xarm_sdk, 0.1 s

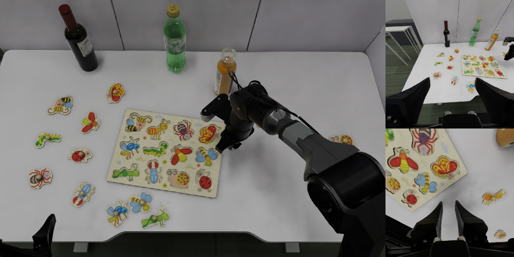R 351 -113 66, 2 4 -100, 72 -69 -1, 27. L 109 307 238, 84 -2 -54, -3 -100 -2, 99. Camera 9 -3 847, 44 0 -90, 1 -100 1
right.set_servo_cartesian([351.0, -113.1, 66.1, -179.3, -2.1, 46.4])
right.set_gripper_position(228)
left.set_servo_cartesian([109.0, 307.3, 238.0, -177.8, -57.5, -3.7])
left.set_gripper_position(850)

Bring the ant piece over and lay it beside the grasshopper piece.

right.set_servo_cartesian([379.5, -141.0, 68.1, -179.8, -2.6, 44.2])
right.set_gripper_position(233)
left.set_servo_cartesian([109.1, 307.2, 238.0, -177.9, -57.5, -3.7])
